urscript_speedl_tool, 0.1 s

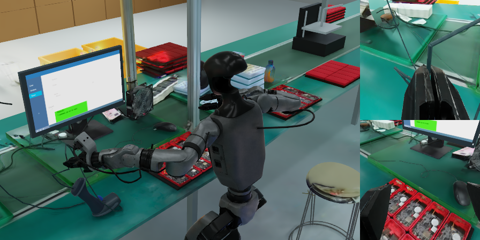R 89 725 1524, -97 21 8, 8 1 100, 79. L -355 724 1082, -93 27 26, 30 8 95, 3. Camera 958, 0 47 88, 100 0 0

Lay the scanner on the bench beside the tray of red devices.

speedl(in_tool([0.004, 0.005, 0.001, 0.00, 0.00, 0.00]), a=5) # right
rq_move(0) # right
speedl(in_tool([0.000, 0.000, 0.000, 0.00, 0.00, 0.00]), a=5) # left
rq_move(255) # left
